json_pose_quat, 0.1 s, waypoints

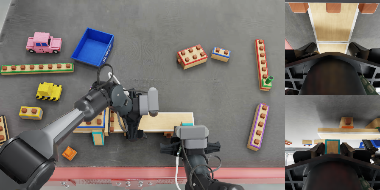R 265 -167 85, 85 -1 -53, 0 100 -1, 31. L 317 -41 38, 0 -43 -90, 100 -1 0, 72. Camera -6 -4 840, 46 -5 -88, -4 -100 3
{"right": {"position": [0.265, -0.167, 0.085], "rotation": [0.484, -0.002, 0.875, -0.005], "gripper": 0.031}, "left": {"position": [0.317, -0.041, 0.038], "rotation": [0.154, 0.695, 0.685, -0.155], "gripper": 0.072}}

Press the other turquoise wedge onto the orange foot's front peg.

{"right": {"rotation": [0.482, 0.000, 0.876, -0.002], "gripper": 0.000}, "left": {"position": [0.309, -0.035, 0.045], "rotation": [0.142, 0.712, 0.671, -0.148], "gripper": 0.044}}
